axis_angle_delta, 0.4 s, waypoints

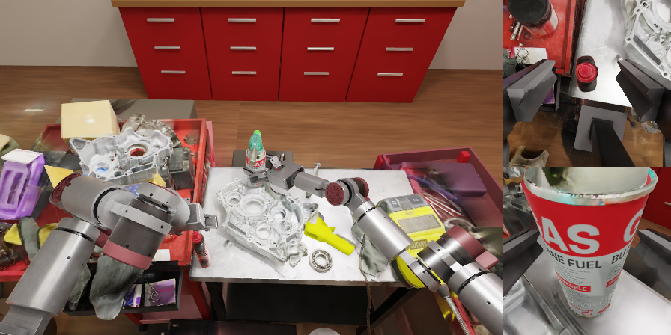R 678 73 101, 66 63 -41, 69 -72 1, 81. L 368 219 183, 37 7 -93, 19 -98 1, 58. Camera -7 45 857, 66 4 -75, 4 -100 -1

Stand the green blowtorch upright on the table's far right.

right position: 0.0 0.0 0.0; gripper: 5.0
left gripper: 6.0
